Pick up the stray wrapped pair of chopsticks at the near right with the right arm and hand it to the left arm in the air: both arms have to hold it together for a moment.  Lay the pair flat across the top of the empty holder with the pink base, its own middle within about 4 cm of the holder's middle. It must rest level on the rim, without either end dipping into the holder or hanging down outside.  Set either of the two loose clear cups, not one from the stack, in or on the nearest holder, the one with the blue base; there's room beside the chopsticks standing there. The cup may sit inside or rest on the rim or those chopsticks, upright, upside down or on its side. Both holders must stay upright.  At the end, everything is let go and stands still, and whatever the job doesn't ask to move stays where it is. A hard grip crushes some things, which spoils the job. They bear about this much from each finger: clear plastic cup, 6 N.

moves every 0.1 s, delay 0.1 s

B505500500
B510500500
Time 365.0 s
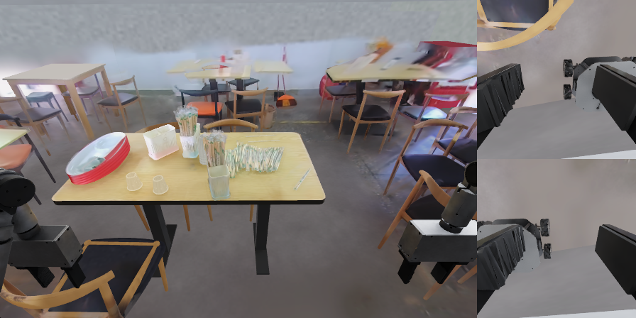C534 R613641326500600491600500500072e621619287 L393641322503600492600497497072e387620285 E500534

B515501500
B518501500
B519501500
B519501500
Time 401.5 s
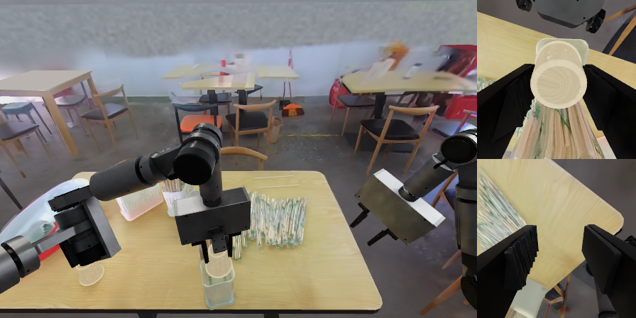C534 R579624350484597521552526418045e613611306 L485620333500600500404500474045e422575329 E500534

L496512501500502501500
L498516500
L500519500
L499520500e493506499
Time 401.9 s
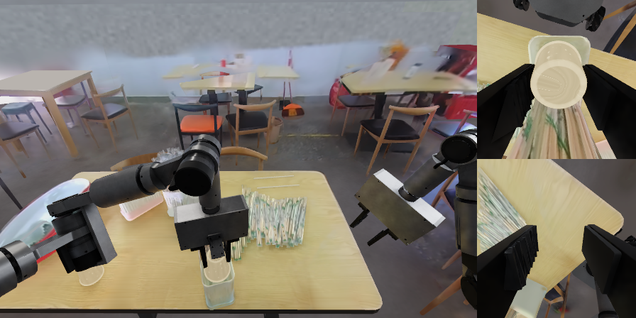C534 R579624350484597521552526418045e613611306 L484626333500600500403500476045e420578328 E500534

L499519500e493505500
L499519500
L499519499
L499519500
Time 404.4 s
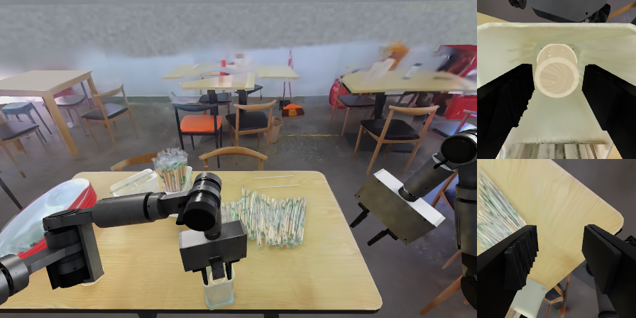C534 R579624350484597521552526418045e613611306 L484643332500600499403500476050e416585326 E500534

L502462499
L502458496
L504465489500500499512
L506473484500500499512
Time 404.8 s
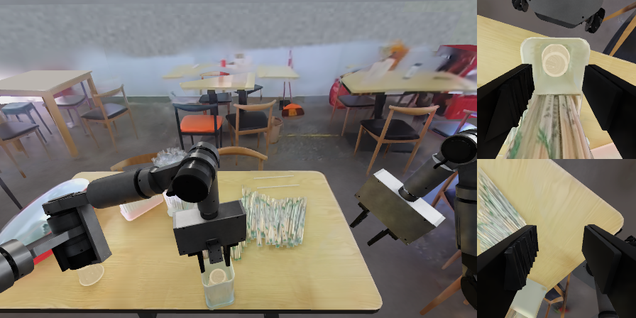C534 R579624350484597521552526418045e613611306 L483627331500600499403500475055e418577329 E500534

L506480484
L505485485
L503490489
L502494493
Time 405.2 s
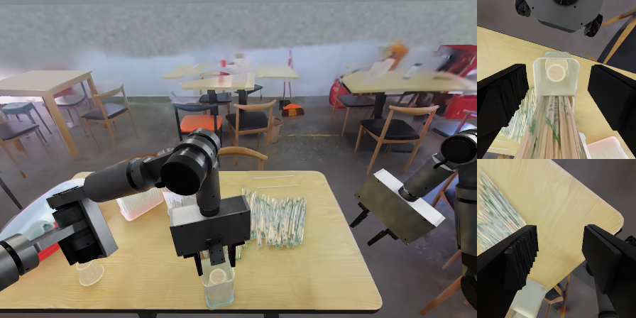C534 R579624350484597521552526418045e613611306 L485619325500600499403500475062e422574329 E500534

L501497497
Le500494502
Le499495502
hold
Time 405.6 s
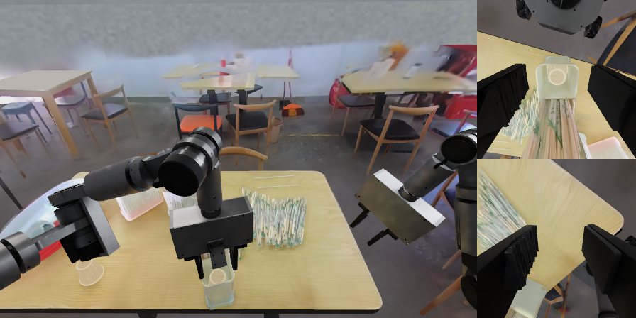C534 R579624350484597521552526418045e613611306 L486618323501600499403500476062e423573329 E500534

hold
hold
hold
hold
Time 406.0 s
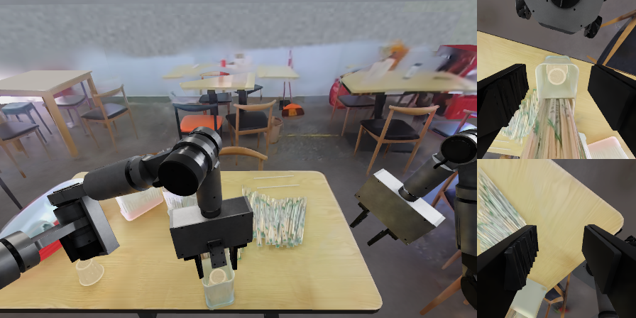C534 R579624350484597521552526418045e613611306 L486618323501600499403500476062e423572329 E500534

hold
hold
hold
hold
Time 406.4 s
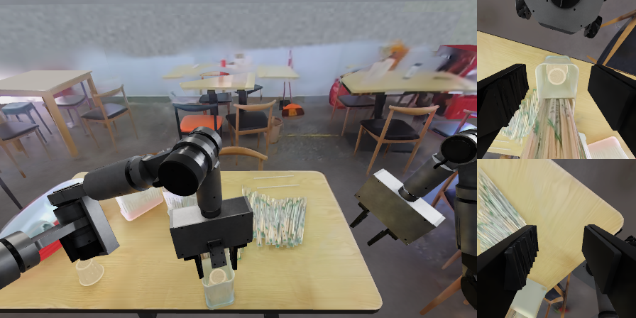C534 R579624350484597521552526418045e613611306 L486618323501600499403500475062e423572329 E500534

hold
hold
hold
hold
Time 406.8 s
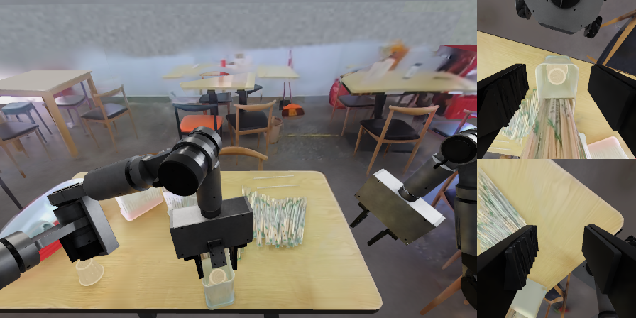C534 R579624350484597521552526418045e613611306 L486618323501600499403500475062e423572329 E500534

done
